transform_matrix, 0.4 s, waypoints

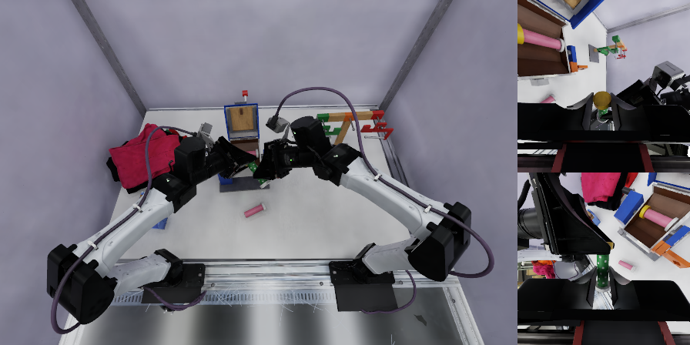R 244 19 258, 27 82 -50, 63 -54 -56, 22. L 284 49 266, 66 -68 -33, -1 -45 89, 34. Camera -114 14 860, 51 1 -86, -1 -100 -2
right matrix: 0.731 0.628 0.268 0.244 0.166 -0.544 0.822 0.019 0.662 -0.557 -0.502 0.258; gripper: 0.022
left matrix: 0.754 -0.014 0.657 0.284 0.580 -0.455 -0.676 0.049 0.308 0.891 -0.335 0.266; gripper: 0.034

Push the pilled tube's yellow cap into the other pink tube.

right matrix: 0.754 0.613 0.233 0.227 0.197 -0.550 0.812 0.010 0.626 -0.566 -0.536 0.245; gripper: 0.000
left matrix: 0.735 -0.026 0.678 0.296 0.595 -0.455 -0.662 0.059 0.326 0.890 -0.319 0.275; gripper: 0.000
